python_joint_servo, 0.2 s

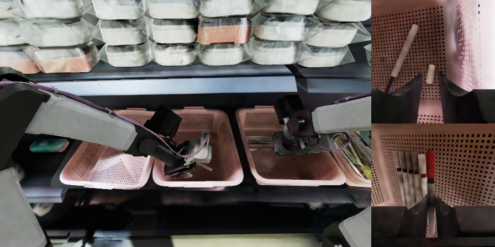R joints 6 89 43 -19 25 98, 336 -318 34, 42 -38 -82, -88 3 -47, 10. L joints -43 102 53 -5 26 47, 256 -1 27, 8 -68 -73, -98 9 -18, 26. Camera -94 5 532, 76 0 -65, -1 -100 -1
right.servo_j([0.098, 1.551, 0.743, -0.330, 0.437, 1.704])
right.gripper.move(0.010)
left.servo_j([-0.751, 1.781, 0.919, -0.085, 0.461, 0.827])
left.gripper.move(0.026)

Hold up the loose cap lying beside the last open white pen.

right.gripper.move(0.000)
left.servo_j([-0.751, 1.780, 0.917, -0.076, 0.449, 0.817])
